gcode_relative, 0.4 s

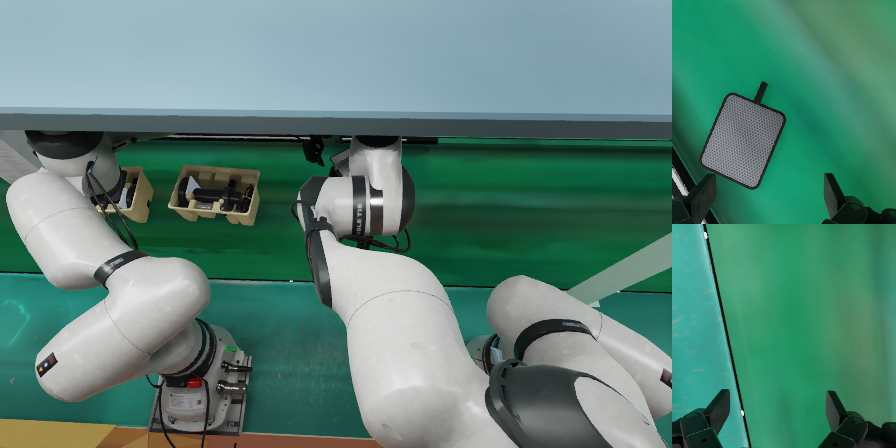R 280 -40 142, 0 0 -100, 99 -17 0, 82. L 563 63 71, -6 -22 -97, -82 57 -7, 89. Camera -106 -1 931, 46 4 -89, 4 -100 -3

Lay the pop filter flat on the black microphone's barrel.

T1 G91 G1 X1.0 Y0.8 Z0.2 A0.0 B0.0 C0.0 S81.7
T2 G91 G1 X10.1 Y-22.8 Z-3.9 A4.0 B-2.5 C-9.7 S88.9
